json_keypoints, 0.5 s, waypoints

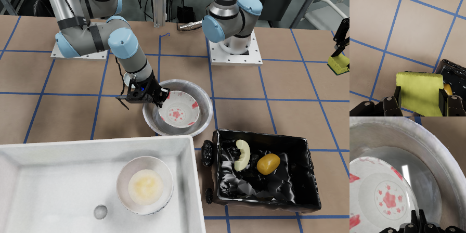R 398 7 70, 5 33 -94, -17 -93 -34, 6. L 436 507 366, -1 0 -100, 94 35 -1, 47. Camera 870 18 798, -50 6 -86, 1 100 6
{"right": {"points": [392.3, -32.6, 183.0, 400.2, 19.5, 74.4, 395.6, -4.6, 65.6]}, "left": {"points": [436.2, 507.1, 486.4, 466.8, 518.3, 366.1, 404.2, 494.9, 366.6]}}

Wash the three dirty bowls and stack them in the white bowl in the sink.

{"right": {"points": [393.1, -31.8, 221.3, 401.0, 17.3, 111.7, 397.5, -1.2, 104.9]}, "left": {"points": [436.0, 507.1, 486.5, 448.2, 511.4, 366.4, 422.8, 501.9, 366.6]}}
